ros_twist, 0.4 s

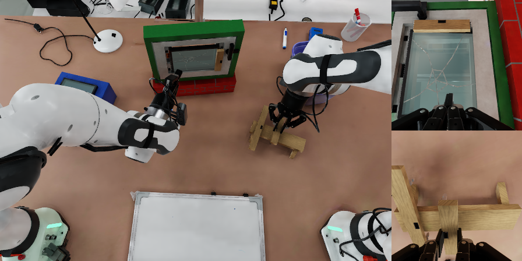R 355 -308 92, -42 16 -89, -37 -93 1, 24. L 530 67 184, 93 -36 2, 2 0 -100, 0. Camera 0 2 927, 38 0 -93, 1 -100 1

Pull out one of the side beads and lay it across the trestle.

right_twist: {linear: {x: -0.009, y: 0.004, z: -0.024}, angular: {x: 0.00, y: 0.00, z: 0.00}}
right_gripper: {position: 0.000}
left_twist: {linear: {x: 0.000, y: 0.000, z: 0.000}, angular: {x: 0.00, y: 0.00, z: 0.00}}
left_gripper: {position: 0.000}
